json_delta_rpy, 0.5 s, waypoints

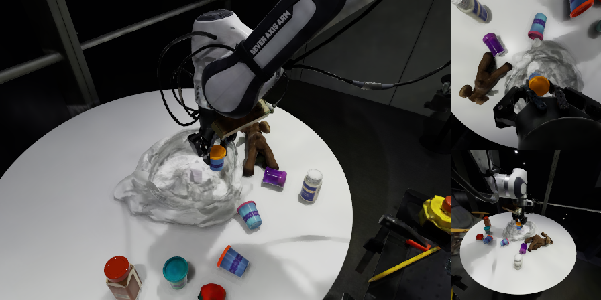R 626 41 113, 2 0 -100, 19 98 0, 50. Camera 254 444 608, 49 -58 -65, -77 -64 0

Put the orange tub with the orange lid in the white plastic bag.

{"arm": {"position": {"x": 4.2, "y": -1.6, "z": -21.1}, "rotation": {"roll": 0.2, "pitch": 1.3, "yaw": 0.8}, "grip": 0.11}}
